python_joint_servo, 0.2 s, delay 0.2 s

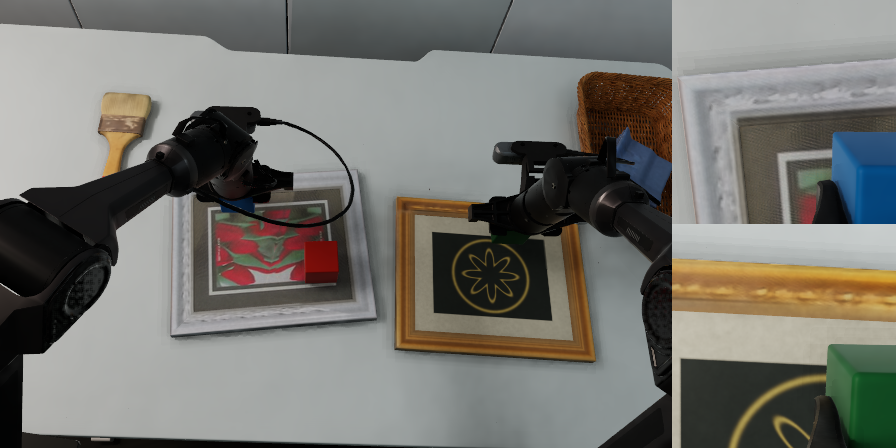R joints -2 105 -59 -4 35 3, 367 -309 74, 20 -1 -98, 0 -100 1, 49. L joints -30 123 -86 10 45 -39, 407 103 73, 21 2 -98, 2 -100 -2, 50. Camera 3 1 852, 42 -5 -91, 0 -100 6
right.servo_j([-0.039, 1.835, -1.036, -0.072, 0.612, 0.059])
right.gripper.move(0.049)
left.servo_j([-0.524, 2.154, -1.495, 0.178, 0.785, -0.679])
left.gripper.move(0.050)

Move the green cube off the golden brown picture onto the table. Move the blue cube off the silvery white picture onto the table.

right.servo_j([-0.028, 2.253, -1.801, -0.038, 0.958, 0.017])
right.gripper.move(0.006)
left.servo_j([-0.263, 2.454, -2.072, 0.021, 1.031, -0.120])
left.gripper.move(0.009)
